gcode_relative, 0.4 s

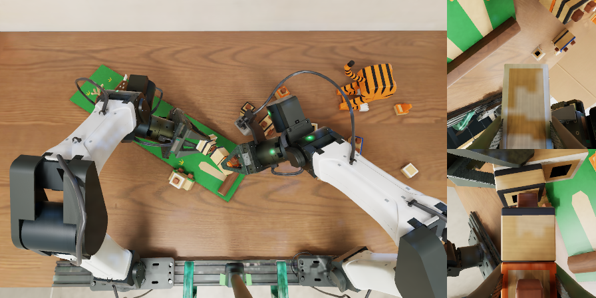R 246 15 148, -7 81 -59, 37 -53 -76, 31. L 301 78 142, -10 -85 -52, 61 -47 64, 31. Camera 65 33 784, 33 -1 -95, -1 -100 0

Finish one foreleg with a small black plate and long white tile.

T1 G91 G1 X-9.1 Y5.2 Z4.6 A1.7 B0.5 C2.1 S0.0
T2 G91 G1 X5.2 Y-7.5 Z3.8 A-0.9 B-0.4 C-1.5 S0.0
